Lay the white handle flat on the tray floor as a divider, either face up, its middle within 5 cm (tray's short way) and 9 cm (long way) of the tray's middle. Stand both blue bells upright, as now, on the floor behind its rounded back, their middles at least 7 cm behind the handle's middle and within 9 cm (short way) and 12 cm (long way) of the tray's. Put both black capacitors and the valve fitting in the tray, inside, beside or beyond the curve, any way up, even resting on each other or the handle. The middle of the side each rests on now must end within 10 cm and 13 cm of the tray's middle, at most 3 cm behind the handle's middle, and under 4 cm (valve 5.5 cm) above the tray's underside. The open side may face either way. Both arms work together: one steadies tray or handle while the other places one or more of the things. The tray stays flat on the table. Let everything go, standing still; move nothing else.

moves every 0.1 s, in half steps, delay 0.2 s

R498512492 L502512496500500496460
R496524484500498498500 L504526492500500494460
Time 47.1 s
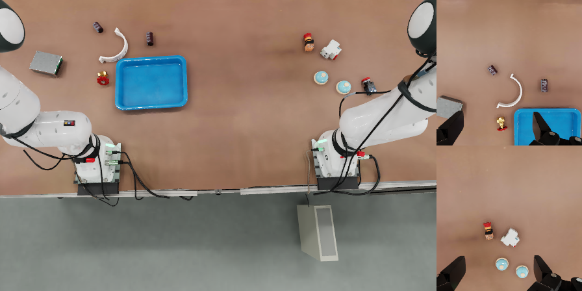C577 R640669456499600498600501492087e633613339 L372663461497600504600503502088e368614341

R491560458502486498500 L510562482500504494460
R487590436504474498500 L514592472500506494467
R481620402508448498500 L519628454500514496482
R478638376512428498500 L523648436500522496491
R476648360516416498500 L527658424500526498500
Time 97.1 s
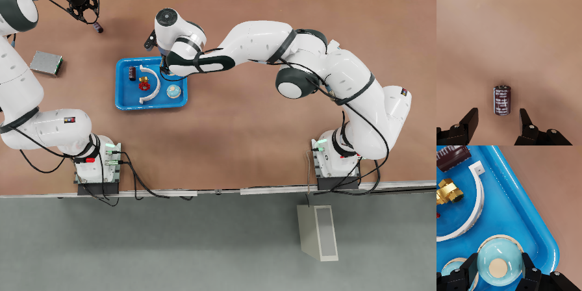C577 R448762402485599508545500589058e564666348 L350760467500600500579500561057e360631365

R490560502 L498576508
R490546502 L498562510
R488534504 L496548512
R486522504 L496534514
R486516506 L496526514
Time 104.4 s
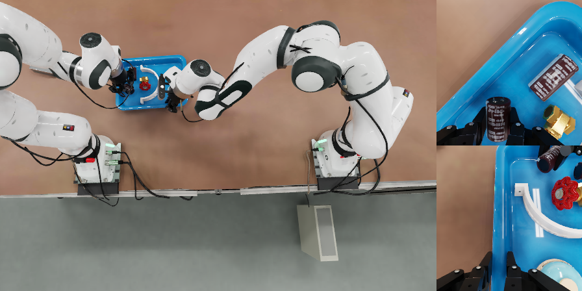C577 R443771359450587498494499600021e569652346 L397770380499600499567501575032e376608322

L510520510
L510520510
L510520510
L510520508
L508520506500500498514
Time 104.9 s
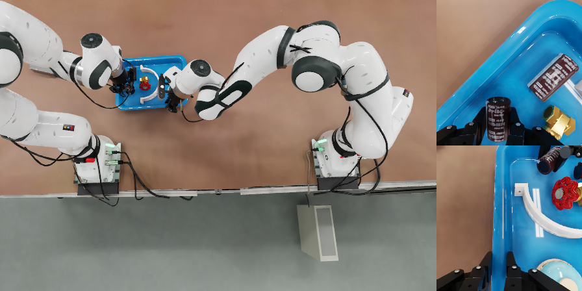C577 R443771359450587498494499600021e569652346 L398771380499600500567501575032e376608324

L504518502498500500512
L500500500498500500512
L498480500498500500508
R502502502498500500523 L498436500
R502502502498500500523 L496398496
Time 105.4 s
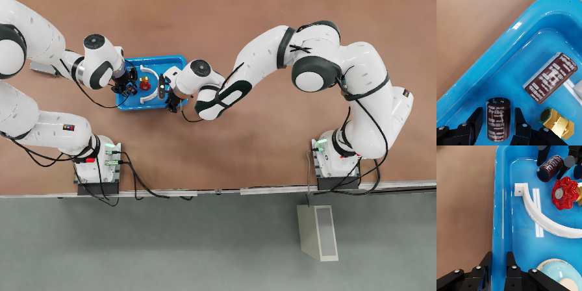C577 R443771359450587498494499600021e569652346 L399773381500600500566500575044e376609327

R502502502498500500523 L492352494
R492494500500498504514 L486318492506506502500
R480470494502496506500 L468320490508504500500
R476454488502494508500 L452336487508504498500
R480412492502496508500 L434384487506504496540
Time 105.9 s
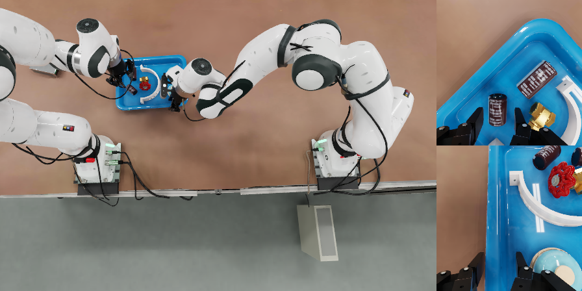C577 R446773361453588498496501600044e570652347 L397758385499600497565503576044e374607312

R486378498502496506500 L424426491502504496540
R508350506 L422462491500504496540
R530336510 L426484489500506498532
R560356521 L442490487500506500519
R582384527504494500500 L458490483500506500506
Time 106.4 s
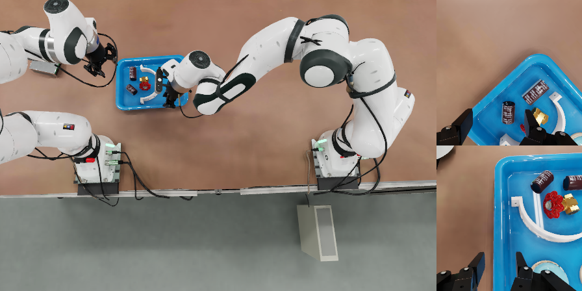C577 R443758361450587497496501600043e574645347 L385741388499600500565500576076e370608290

R604428535504494500540 L472490482500506500500
R617462542504494500540 L480490482500508500500
R607482540504494500540 L488490480500508498500
R592486535506494502529 L494490480500508498500
R564484525506496504517 L498490478500506498500
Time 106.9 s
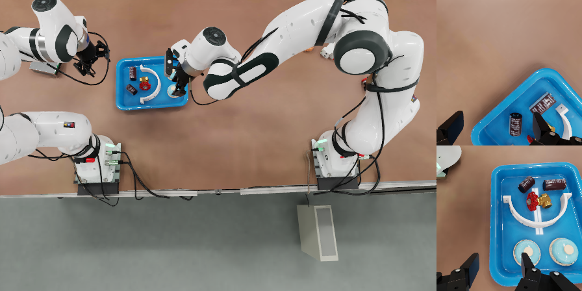C577 R458742367452587497496502600064e589631347 L377741389499600500564500576088e370608290

R542480517506496506505 L500492478500506500500
R522478510506496508500 L500492478500506500500
R510476508506496508500 L500492478500506500500
R500474506506496508500 L502490480500506500500
R494474504506496508500 L502488484
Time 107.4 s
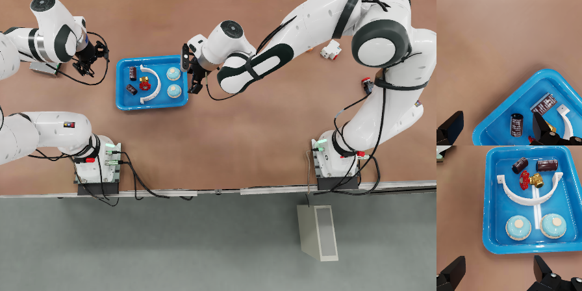C577 R471743372453588496496502600087e597626348 L377741389499600500565501576088e370608290

R488474504506496508500 L502486490
R486474504506496508500 L504488494
R486474506506496508500 L504492496
R486474506506496508500 L506498500
R490478506506498506500 L506502500
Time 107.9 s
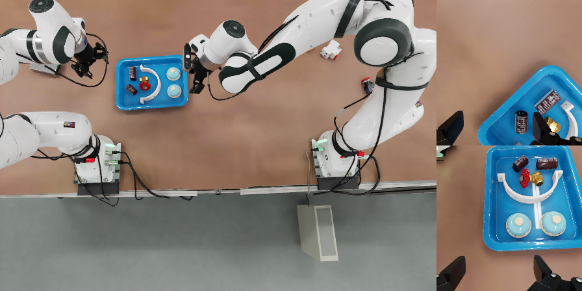C577 R472743372453588496496502600087e598626348 L376740387499600500567501574088e370608287

R494486504504498504500 L508504502
R498492502 L506504502
L506504504
L504504504
L504504504
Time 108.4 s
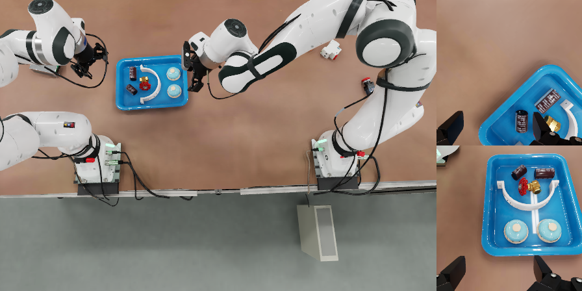C577 R471739373450587498494499600087e599625348 L376739386499600500567500574088e370609285

L504504504
L502504504
L502504504
L502502504
L502502504
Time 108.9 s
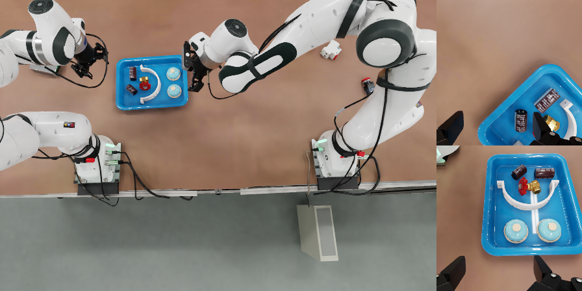C577 R471739373450587498494499600087e599625347 L377740386499600500567500574088e370609285

L500502504
L500502504
L500502504
L500502506
L500500506
L500498506
L500498504
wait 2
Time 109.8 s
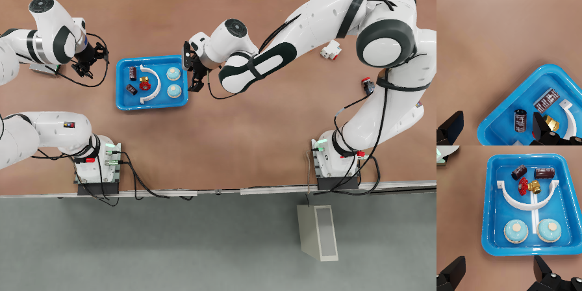C577 R471739373450587498494499600087e599625347 L377740387500600500567501574088e370608286

done
